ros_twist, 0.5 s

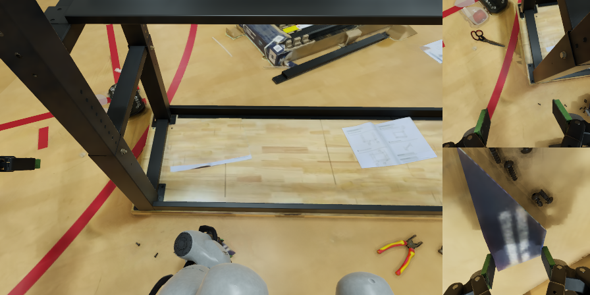R 247 -9 43, 11 -37 -92, 87 49 -9, 68. L 351 500 588, 48 -2 -88, -2 -100 1, 88. Camera 76 -5 1118, 53 2 -85, 2 -100 -1

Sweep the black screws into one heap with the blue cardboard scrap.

right_twist: {linear: {x: -0.015, y: 0.156, z: 0.015}, angular: {x: -0.01, y: 0.00, z: -1.20}}
right_gripper: {position: 0.054}
left_twist: {linear: {x: 0.000, y: 0.000, z: 0.000}, angular: {x: 0.00, y: 0.00, z: 0.00}}
left_gripper: {position: 0.088}
